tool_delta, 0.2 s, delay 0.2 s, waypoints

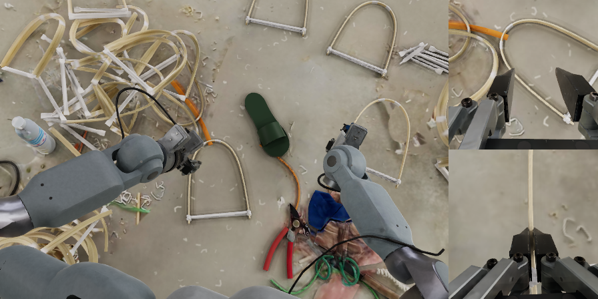R 347 1372 416, 22 88 42, 89 0 -46, 4. L -79 1249 347, 33 91 26, 63 -1 -78, 41. Camera 1454, 0 96 28, 100 0 0

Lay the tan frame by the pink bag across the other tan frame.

R500501500499499500496 L501500500501501500499
